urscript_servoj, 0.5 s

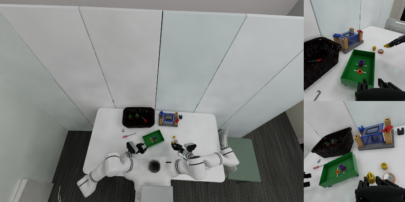R joints 22 67 -18 104 -84 -50 -10, 233 -174 92, 61 53 -59, 31 -84 -44, 20. L joints 24 -86 -37 -117 -32 13 201, 202 77 112, 52 -60 -61, -76 -66 0, 29. Camera -141 22 1462, 50 1 -86, 3 -100 1
servoj([0.3832, 1.1761, -0.3061, 1.8142, -1.4646, -0.8746, -0.1684]) # right
rq_move(173) # right
servoj([0.4147, -1.5039, -0.6458, -2.0447, -0.5586, 0.2342, 3.5059]) # left
rq_move(136) # left

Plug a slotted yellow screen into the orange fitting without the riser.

servoj([0.6622, 1.1208, -0.2253, 2.0659, -0.9620, -0.6458, -0.1327]) # right
rq_move(255) # right
rq_move(138) # left
